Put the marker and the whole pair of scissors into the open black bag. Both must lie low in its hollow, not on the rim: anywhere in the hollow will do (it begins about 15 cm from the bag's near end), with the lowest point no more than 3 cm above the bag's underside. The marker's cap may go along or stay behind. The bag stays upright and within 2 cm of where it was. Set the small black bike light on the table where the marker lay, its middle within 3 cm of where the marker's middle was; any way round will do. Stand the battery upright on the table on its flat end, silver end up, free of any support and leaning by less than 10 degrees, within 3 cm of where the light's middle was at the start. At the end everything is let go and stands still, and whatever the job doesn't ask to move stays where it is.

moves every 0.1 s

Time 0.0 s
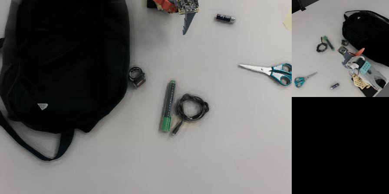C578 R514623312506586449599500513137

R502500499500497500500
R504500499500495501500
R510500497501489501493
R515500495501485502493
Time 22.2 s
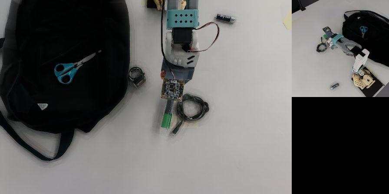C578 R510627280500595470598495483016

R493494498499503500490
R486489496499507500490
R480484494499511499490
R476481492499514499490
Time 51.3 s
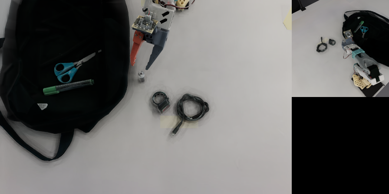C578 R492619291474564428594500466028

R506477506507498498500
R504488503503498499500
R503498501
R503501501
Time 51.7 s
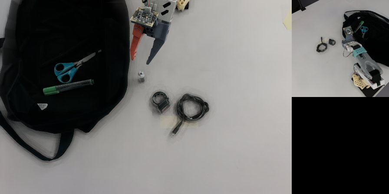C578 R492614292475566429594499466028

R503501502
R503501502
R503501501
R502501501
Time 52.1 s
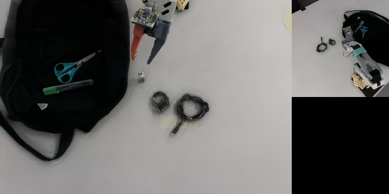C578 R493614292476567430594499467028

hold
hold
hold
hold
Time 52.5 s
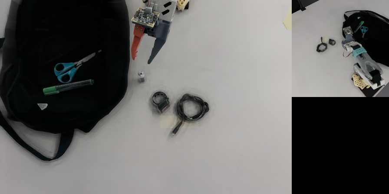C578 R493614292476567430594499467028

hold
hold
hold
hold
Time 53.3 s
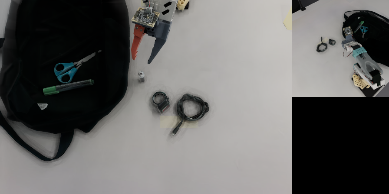C578 R493614292476567430594500467028

hold
hold
hold
hold
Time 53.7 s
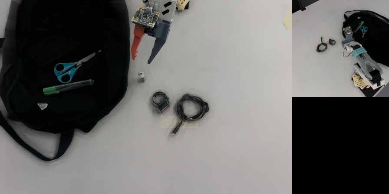C578 R493614292476567430594500467028

done
